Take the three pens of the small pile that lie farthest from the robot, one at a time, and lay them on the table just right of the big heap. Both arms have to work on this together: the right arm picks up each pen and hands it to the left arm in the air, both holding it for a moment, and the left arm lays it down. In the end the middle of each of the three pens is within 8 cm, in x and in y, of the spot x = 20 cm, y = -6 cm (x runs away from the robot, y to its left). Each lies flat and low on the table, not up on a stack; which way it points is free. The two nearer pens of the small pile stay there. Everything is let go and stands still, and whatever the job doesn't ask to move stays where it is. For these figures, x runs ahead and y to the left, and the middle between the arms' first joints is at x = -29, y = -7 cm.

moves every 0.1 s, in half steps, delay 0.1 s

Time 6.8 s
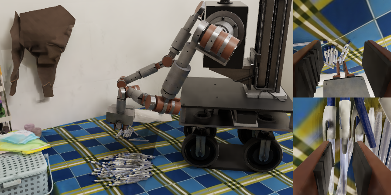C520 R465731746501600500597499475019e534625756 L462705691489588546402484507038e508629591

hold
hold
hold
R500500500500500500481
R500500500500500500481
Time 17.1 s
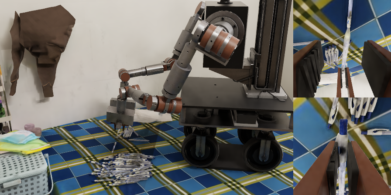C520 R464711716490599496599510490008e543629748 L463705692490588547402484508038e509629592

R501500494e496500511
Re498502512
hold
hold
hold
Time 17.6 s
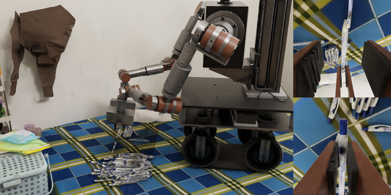C520 R464711714489599496599510492008e542629748 L463705692490588547402484508038e509629592

hold
L499510506500500500488
L496520511500500500488
L496526513
L496524515
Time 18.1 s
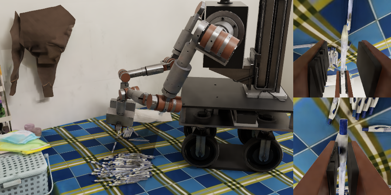C520 R464711714489599496599510492008e542629748 L462708693489588546402484507027e509628594

L498518510
L497512509
L499508504500500500473
L500502502500500500474
L500500500500500500492
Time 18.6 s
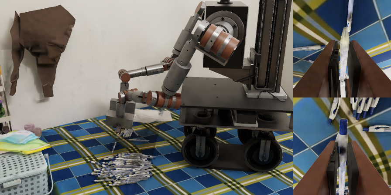C520 R464711714489599496599511492008e542629748 L462712695490588546402484508008e509626598

L500500500500500500493
L500500500500500500493
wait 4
R500500500500500500515
R500500500500500500515
R500500500500498500507
hold
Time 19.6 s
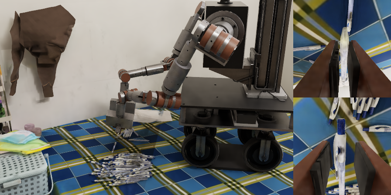C520 R464711714489599496599510491022e542629749 L462712695490588546402484508008e509627598

hold
hold
R500494514498502500518 L499506482
R503488530496504501518 L498514462
R498490555490516500505 L498542450496500501493
R495494572483526496500 L498566450492502501493
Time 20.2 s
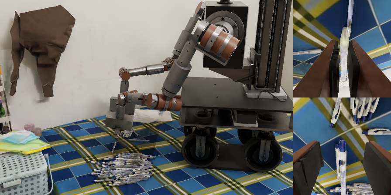C520 R463708719489599492599510486040e544631752 L461715689489588546402484508008e510628595

R487518577483528495500 L501572465492502499493
R482540569481528495500 L501568480494502499493
R486550539481528495500 L501546494
R492550513481528497500 L500530498496500501493
R497540496490516498500 L500514502496500501514e489480522
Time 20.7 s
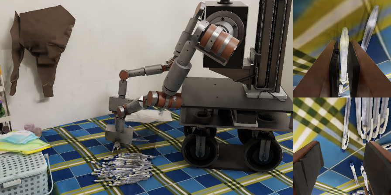C520 R460716733489597479593502463040e544633760 L461731683490591541402484510008e510626599

R499532494 L500504502498502500511e489488506
R497514496
hold
hold
hold
